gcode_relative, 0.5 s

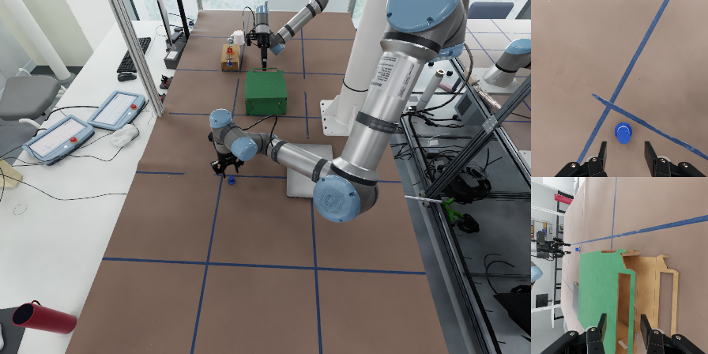R 437 -267 125, -5 80 -60, 5 -60 -80, 50. L 558 421 67, 0 0 -100, -89 -46 0, 55. Camera 378 1109 1013, 2 -58 -82, -100 -4 -1

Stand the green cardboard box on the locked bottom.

T1 G91 G1 X-0.6 Y12.1 Z2.7 A0.4 B0.4 C-0.1 S43.9
T2 G91 G1 X0.0 Y0.0 Z0.0 A0.0 B0.0 C0.0 S54.8
